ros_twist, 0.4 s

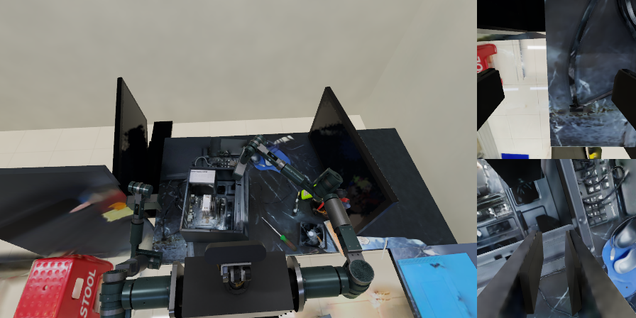R 584 -34 244, 24 18 -95, 91 -38 16, 16. L 433 425 136, 3 -1 -100, 1 -100 1, 80. Camera -122 2 1393, 56 -3 -83, -6 -100 0

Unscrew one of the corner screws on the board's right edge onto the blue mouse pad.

right_twist: {linear: {x: -0.193, y: 0.147, z: 0.002}, angular: {x: -0.19, y: 0.41, z: 0.47}}
right_gripper: {position: 0.014}
left_twist: {linear: {x: 0.000, y: 0.000, z: 0.000}, angular: {x: 0.00, y: 0.00, z: 0.00}}
left_gripper: {position: 0.080}
